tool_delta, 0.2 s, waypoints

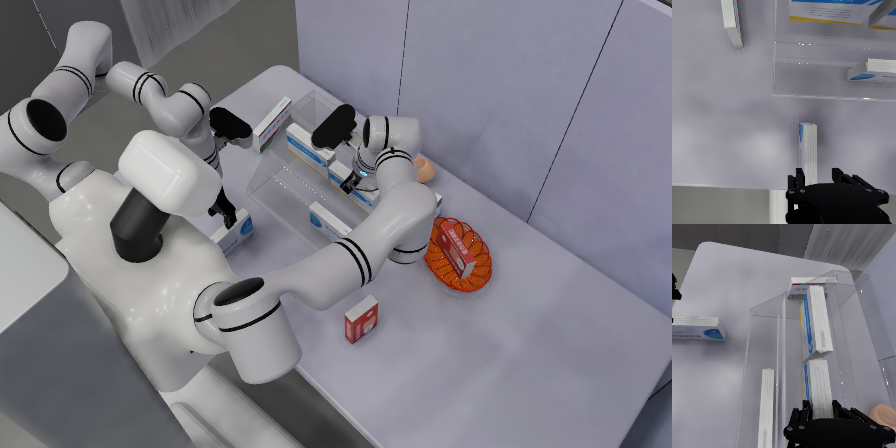R 31 1158 823, -15 92 37, 67 -18 72, 29. L -241 1191 758, 3 100 -2, 75 -3 -66, 43. Camera 1315, 0 85 53, 100 1 0

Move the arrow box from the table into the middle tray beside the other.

R500502497500500500499 L500500500500500500501
